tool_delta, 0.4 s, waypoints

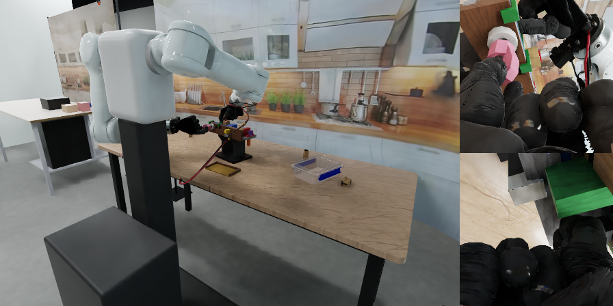R -47 321 1350, -54 82 -19, 3 -21 -98, 0, tips 6 -143 186, -3 -153 183, 6 -121 124, 17 -127 123, 27 -118 106. L -128 328 1273, 78 26 57, 62 -32 -72, 18, tips 0 122 194, -9 154 198, 3 115 136, 20 117 137, 34 114 113. Camera 485, 0 34 94, 100 0 0

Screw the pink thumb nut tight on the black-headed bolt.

R500500500500500500500t499500500i500500500m500500500r500500500 L493501507500501500482t505504498i503495498m500500500l500500500
